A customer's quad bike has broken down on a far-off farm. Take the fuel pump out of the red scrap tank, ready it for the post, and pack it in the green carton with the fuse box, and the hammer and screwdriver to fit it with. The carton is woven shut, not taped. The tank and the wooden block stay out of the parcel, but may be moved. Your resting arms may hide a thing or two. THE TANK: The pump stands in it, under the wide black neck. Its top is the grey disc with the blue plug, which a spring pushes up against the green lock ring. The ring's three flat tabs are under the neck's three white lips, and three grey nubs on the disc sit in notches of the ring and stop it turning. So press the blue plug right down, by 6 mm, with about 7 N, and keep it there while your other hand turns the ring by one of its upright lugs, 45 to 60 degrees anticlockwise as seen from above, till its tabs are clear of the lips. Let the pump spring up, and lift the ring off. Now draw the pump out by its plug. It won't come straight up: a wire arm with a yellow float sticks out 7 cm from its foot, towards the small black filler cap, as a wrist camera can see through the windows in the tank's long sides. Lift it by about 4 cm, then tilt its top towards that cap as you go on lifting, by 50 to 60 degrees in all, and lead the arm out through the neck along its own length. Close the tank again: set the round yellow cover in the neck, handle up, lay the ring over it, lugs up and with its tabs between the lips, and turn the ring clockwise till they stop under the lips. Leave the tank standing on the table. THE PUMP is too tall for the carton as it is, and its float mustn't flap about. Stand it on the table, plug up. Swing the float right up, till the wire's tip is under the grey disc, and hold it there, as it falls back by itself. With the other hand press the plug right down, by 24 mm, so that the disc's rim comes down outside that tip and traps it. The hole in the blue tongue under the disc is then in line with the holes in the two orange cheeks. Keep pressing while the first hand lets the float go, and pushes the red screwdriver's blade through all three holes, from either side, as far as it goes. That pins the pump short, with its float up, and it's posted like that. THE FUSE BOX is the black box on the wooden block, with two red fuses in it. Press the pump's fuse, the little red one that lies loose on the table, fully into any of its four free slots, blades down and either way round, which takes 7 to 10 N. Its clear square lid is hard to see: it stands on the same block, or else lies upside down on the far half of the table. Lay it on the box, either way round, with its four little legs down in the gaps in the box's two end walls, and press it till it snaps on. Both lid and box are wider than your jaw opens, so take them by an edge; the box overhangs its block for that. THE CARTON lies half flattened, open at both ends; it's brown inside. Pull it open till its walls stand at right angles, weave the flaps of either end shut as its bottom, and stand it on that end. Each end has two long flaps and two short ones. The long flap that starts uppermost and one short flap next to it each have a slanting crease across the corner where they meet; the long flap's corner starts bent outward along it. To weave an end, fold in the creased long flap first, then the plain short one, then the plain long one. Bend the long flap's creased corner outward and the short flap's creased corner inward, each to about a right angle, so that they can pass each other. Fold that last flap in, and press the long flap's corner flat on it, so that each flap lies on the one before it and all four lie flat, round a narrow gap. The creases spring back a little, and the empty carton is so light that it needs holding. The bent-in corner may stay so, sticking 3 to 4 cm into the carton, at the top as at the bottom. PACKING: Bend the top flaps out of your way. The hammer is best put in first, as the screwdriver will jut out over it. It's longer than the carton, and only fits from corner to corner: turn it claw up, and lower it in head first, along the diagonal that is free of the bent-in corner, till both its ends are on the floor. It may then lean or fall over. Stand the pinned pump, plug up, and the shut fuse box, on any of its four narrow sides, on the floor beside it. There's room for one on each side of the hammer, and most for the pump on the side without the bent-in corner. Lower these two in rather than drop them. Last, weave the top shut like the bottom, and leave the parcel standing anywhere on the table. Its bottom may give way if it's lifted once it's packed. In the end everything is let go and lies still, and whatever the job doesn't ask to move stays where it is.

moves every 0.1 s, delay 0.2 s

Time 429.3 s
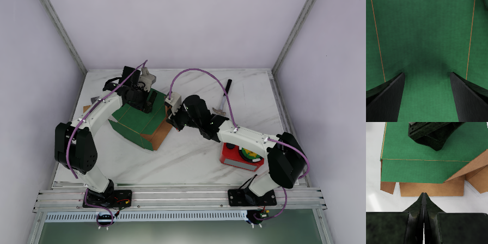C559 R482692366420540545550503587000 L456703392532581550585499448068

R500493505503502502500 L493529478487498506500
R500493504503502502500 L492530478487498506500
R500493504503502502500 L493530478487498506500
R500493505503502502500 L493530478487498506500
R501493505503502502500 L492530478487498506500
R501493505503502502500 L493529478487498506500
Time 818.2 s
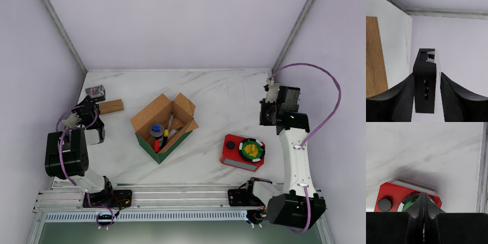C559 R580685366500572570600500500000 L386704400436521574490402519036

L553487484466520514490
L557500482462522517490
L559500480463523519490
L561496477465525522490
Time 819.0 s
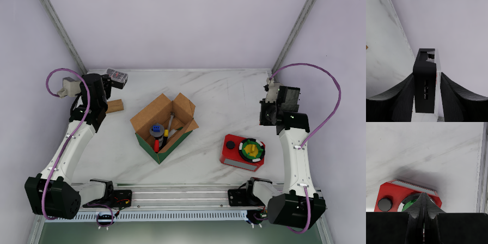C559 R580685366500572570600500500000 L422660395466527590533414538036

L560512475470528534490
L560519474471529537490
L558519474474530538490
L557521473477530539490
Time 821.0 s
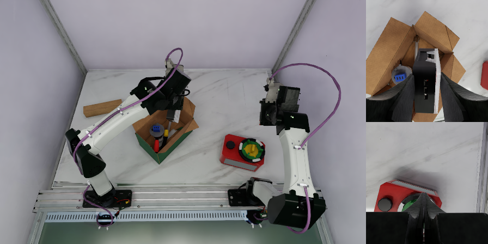C559 R580685366500572570600500500000 L491671376516567573598498481036

L494523497494501507490
L494523497494501507490
L494523497494501507490
L494523497494501508490
L493523497494500508490
L493523497494500508490
L493523497494500508490
L493523497494500508490
L493523497494500508490
L493522497494500507490
L493519497495500507490
L494512497496500505490
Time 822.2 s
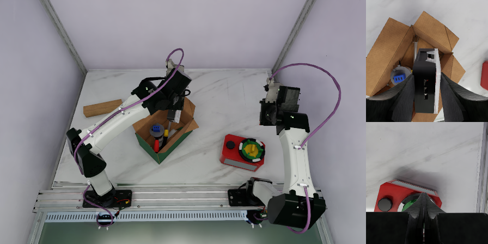C559 R580685366500572570600500500000 L492673377516568572598498480036

L496506497498501503490
L496504497
L496503498
L497503498
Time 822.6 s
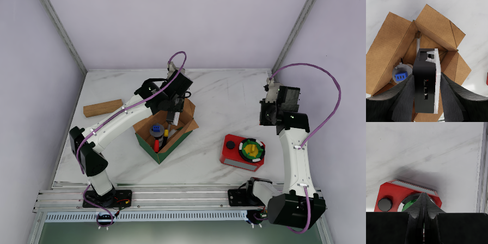C559 R580685366500572570600500500000 L491676376513570570598501480036

L497502498
L497502498
L497502498
L497502498
L497508496498501501490
L497514495498503501490
L498518494498504501490
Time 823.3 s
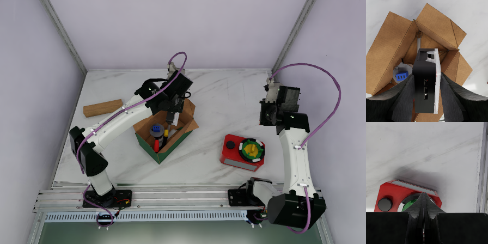C559 R580685366500572570600500500000 L491677376513570570598502480036

L500513496499505499490
L502505497501504497490
L503501499502504495490
L503501500501503495490
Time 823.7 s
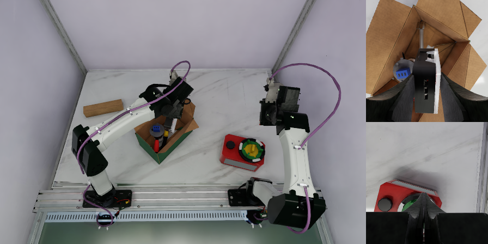C559 R580685366500572570600500500000 L489687374510576565597507477036

L503503501500502496490
L504504503499501496490
L504507503498501497490
L504506502498501497490
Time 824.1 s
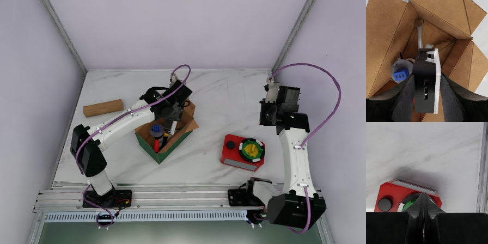C559 R580685366500572570600500500000 L489691374512577563597506474036

L504509502497501498490
L504512501496501499490
L504514502496501500490
L504512501497501500490
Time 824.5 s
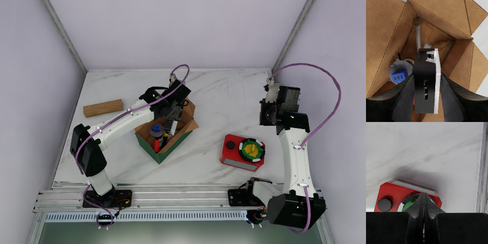C559 R580685366500572570600500500000 L489693375513578561597504474036

L503511501497501500490
L503509501
L503510502497500500490
L503512502497500500490
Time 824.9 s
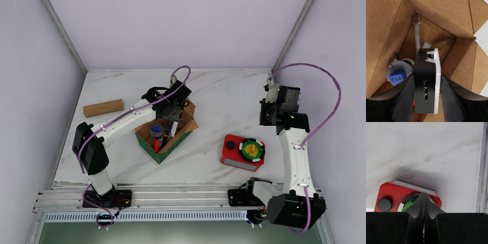C559 R580685366500572570600500500000 L489696375513580559596504474036

L503511501
L503506501
L503503500
L503501501
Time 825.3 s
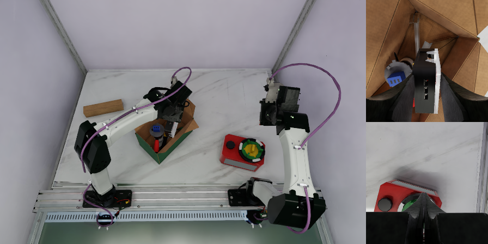C559 R580685366500572570600500500000 L489699375512581557596504474036

L503501500
L503502500
L503501500
L503501500
L503501500
L503502500
L503502500
L503501500
L502502500
L502502500
L502502500
L502502500
L502502500
L502502500
L502502500
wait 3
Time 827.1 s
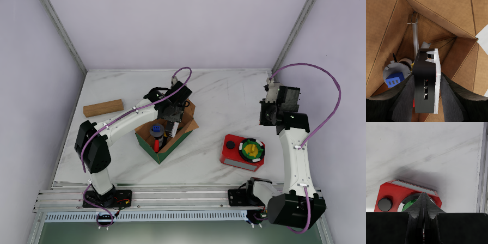C559 R580685366500572570600500500000 L490699375513581557596503473036

hold
L502502501499500500490
L503504503498500500490
L503505504
L503504504498500500490
L503501504498500500490
L503498504
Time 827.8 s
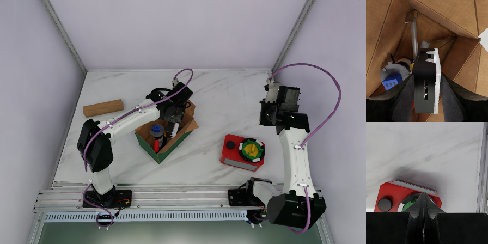C559 R580685366500572570600500500000 L490702375512583554596504473036

L503498504498500499490
L503497504
L503496504499500499490
L502497504499500499490
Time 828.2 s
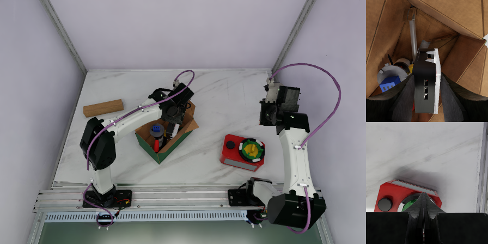C559 R580685366500572570600500500000 L490706376511585552596504473036

L503498504498500499490
L502497504
L502497504499500499490
L503497503499500499490
